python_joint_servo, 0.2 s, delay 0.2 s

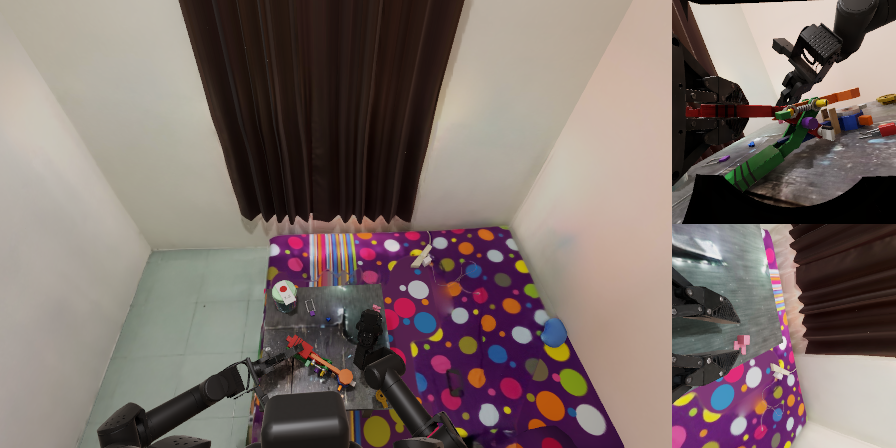R joints -15 -27 34 -93 -51 17 -50, 576 -228 51, 83 -22 -51, -25 -97 0, 35. L joints -26 56 -68 -98 -67 -3 23, 420 58 100, 52 -84 -16, 18 30 -94, 16. Camera -40 -46 1335, 65 -2 -76, 0 -100 2
right.servo_j([-0.261, -0.471, 0.600, -1.628, -0.899, 0.300, -0.873])
right.gripper.move(0.035)
left.servo_j([-0.453, 0.977, -1.180, -1.718, -1.166, -0.053, 0.396])
left.gripper.move(0.016)

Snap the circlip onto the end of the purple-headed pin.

right.servo_j([-0.290, -0.424, 0.605, -1.562, -0.875, 0.276, -0.885])
right.gripper.move(0.036)
left.gripper.move(0.000)
